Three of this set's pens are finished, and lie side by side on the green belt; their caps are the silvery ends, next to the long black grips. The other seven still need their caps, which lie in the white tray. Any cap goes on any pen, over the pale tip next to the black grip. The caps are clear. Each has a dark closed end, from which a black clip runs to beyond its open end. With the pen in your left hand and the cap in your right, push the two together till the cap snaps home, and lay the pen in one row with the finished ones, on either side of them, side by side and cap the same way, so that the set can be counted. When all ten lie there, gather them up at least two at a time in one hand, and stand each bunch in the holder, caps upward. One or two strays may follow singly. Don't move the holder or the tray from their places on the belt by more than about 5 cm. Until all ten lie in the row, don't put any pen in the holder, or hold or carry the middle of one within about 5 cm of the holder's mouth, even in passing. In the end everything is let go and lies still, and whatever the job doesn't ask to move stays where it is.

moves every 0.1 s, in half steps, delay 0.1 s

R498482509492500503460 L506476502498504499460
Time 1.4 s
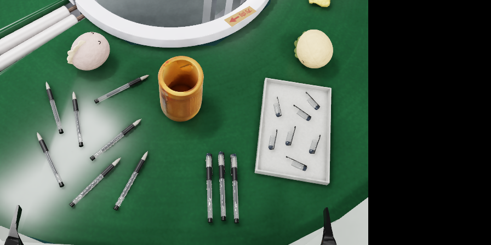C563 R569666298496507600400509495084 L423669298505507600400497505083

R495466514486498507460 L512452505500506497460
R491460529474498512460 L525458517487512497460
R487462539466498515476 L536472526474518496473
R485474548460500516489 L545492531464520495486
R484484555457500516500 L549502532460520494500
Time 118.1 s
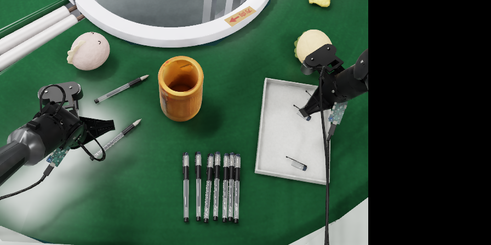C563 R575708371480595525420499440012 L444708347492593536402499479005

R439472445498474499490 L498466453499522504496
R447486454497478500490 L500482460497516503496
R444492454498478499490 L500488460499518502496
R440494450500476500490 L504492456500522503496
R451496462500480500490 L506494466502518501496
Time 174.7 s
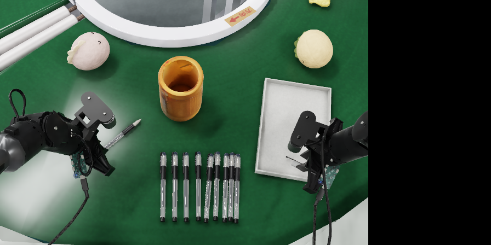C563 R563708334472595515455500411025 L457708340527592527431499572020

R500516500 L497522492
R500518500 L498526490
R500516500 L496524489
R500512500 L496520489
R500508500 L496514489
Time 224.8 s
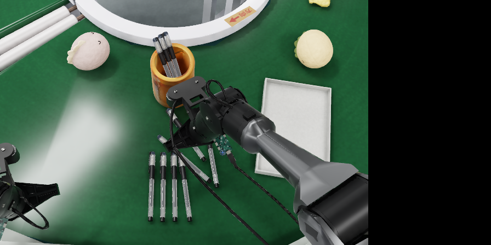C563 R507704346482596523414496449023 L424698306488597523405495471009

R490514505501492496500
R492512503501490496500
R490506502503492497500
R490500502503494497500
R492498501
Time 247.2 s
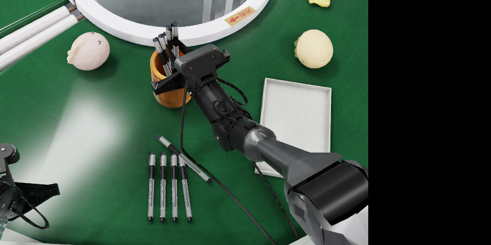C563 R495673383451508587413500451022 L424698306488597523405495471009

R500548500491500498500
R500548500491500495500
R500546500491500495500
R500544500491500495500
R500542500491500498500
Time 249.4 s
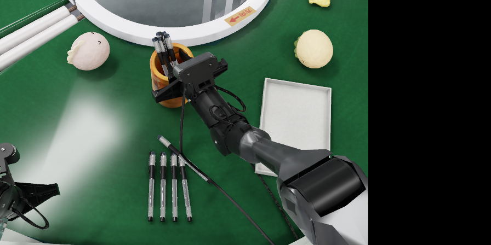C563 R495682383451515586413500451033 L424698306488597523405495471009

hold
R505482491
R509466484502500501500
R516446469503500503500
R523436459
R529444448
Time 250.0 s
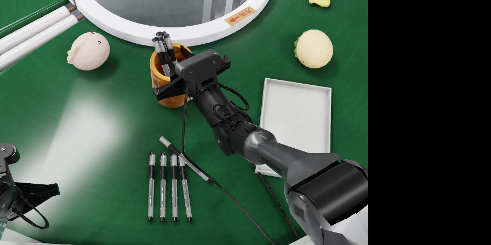C563 R496675381451513586413500451033 L424698306488597523405495471009

R531454443
R531480443492500493495
R532498445485500490495
R524518452476498485492
R517532459472498481493
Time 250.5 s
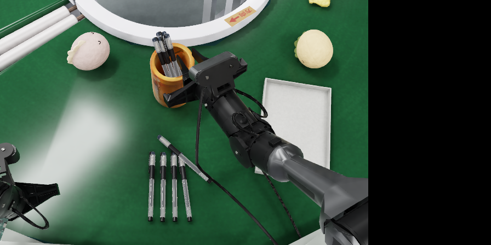C563 R502665370451515586413499451028 L424698306488597523405495471009

R512540465470498479500
R508544467470498477500
R503544466470496477500
R500542466471494475500
R498536469471494475500
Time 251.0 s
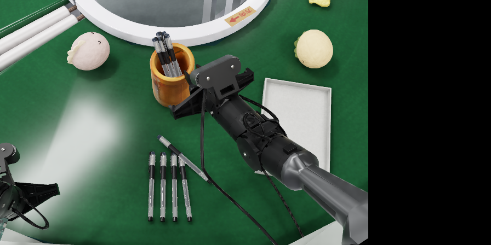C563 R504669363453537581413500450023 L424698306488597523405495471009

R497534470474492475500
R495536469474490472500
R496540468473490474500
R495546466471490472500
R495548466470490471500
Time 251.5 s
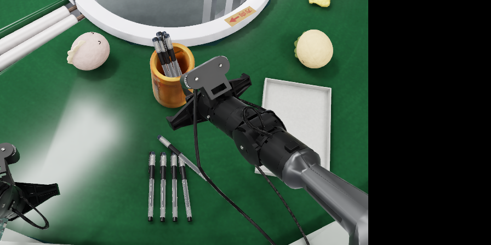C563 R503672357457556570417504445023 L424698306488597523405495471009

R495552464468488470500
R495558464467488468500
R494570461465486467500
R494576461464486466500
R494580458461486466500
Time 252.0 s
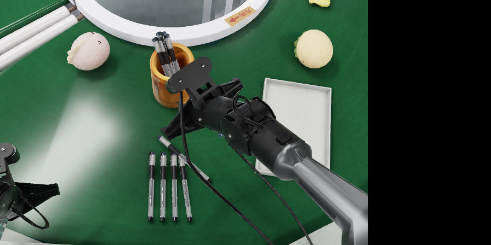C563 R501676351462574556422506438023 L424698306488597523405495471009

R494580458461486466500
R497580458459484465500
R498580456458484466500
R501582456456486465500
R505582454455486463500
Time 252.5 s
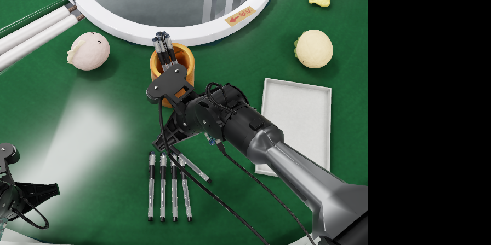C563 R498685346472589536429506430023 L424698306488597523405495471009

R510580455455488463500
R514578457456490465500
R517562462465492473500
R520558465470494477500
R522552466473494479500
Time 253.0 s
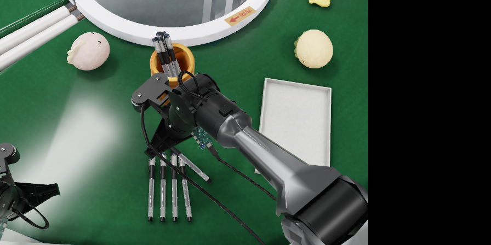C563 R496695343484597518433503426023 L424698306488597523405495471009

R522552466473496479500
R522548466475496481500
R522544466478496483500
R522542466479496484500
R522542466479496484500
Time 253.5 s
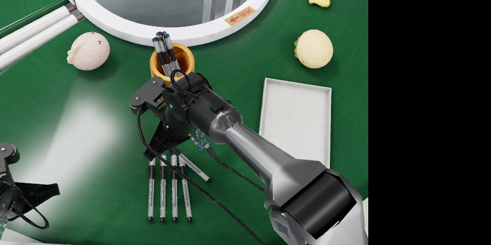C563 R496699342489599512434502425023 L424698306488597523405495471009

R522542466479496484500
R523536464481496486500
R523530464482496487500
R523526464482496487500
R525526466482496487500
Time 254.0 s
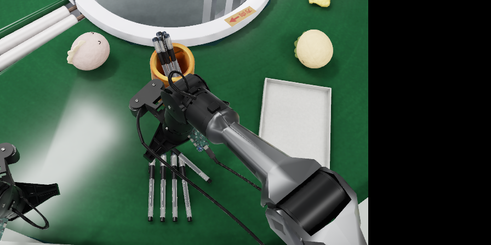C563 R496702342490599511434501425023 L424698306488597523405495471009

R525526466482496487500
R523526464482496487500
R522524469484498488500
R517520478488498489500
R510512485492500493500
R505506491
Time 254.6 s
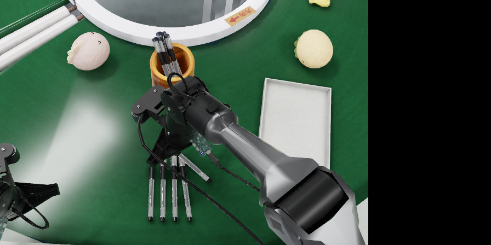C563 R498704339494600505435500424023 L424698306488597523405495471009

R504502495
hold
hold
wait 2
R500510500
R500518500
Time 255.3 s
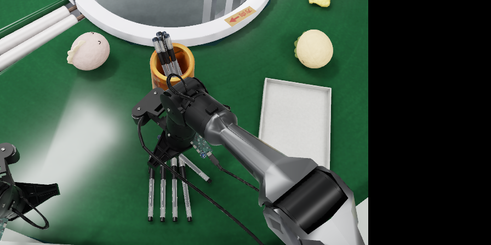C563 R499705338495600504435499424023 L424698306488597523405495471009

R500516503
R498516506
R495516506
R496516507
R496516507
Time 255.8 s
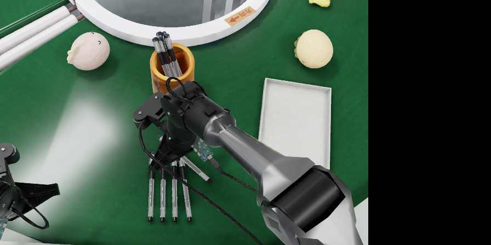C563 R499708337496600502435499424023 L424698306488597523405495471009

R495514506
R495512506
R495510506
R496506507
R498504506
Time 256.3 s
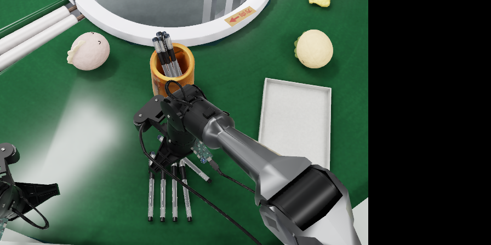C563 R499710337496600502435499424023 L424698306488597523405495471009

R498502506503500503495
R498500506503500503495
R496500507503500503492
R498498506503500503492
R499498504502500501493
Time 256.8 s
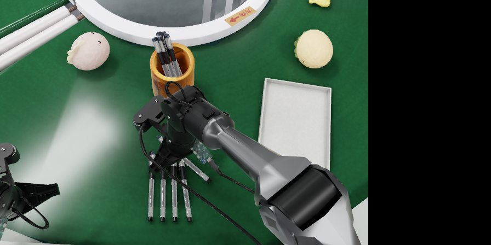C563 R499711338496600503435499424015 L424698306488597523405495471009

R499498502502500501495
R500498500500500500495
R500500500500500500495
R500500500500500500495
R500500500500500500495
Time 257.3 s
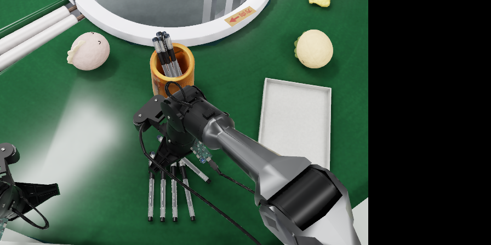C563 R499711338495600503435499424009 L424698306488597523405495471009

R500500500500500500506
hold
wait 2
R497476503505500504500
R495452506509500508500
R490418518518502516500
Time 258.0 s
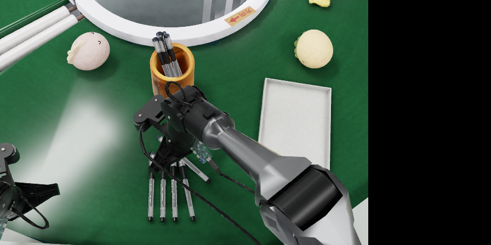C563 R499710338495600504435499424009 L424698306488597523405495471009

R485390529528504522500
R484376542535508527500
R488372550536512532500
R496378560536518532500
R500382564536522534500
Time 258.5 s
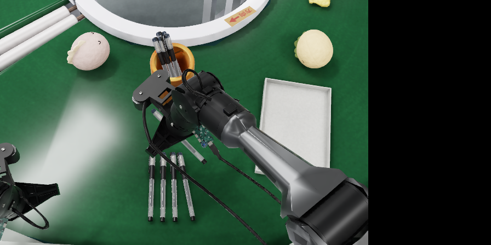C563 R496689344481596522433504426009 L424698306488597523405495471009

R503392569538524536500
R506398572539524537500
R508406576539524537500
R511408579542524537500
R511410579544522538500
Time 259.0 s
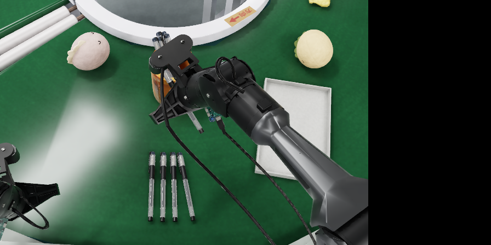C563 R498672355468583545422504438009 L424698306488597523405495471009

R510410577547520538500
R509410574548518536500
R506408569548516536500
R500408564548512534500
R495406557549508532500
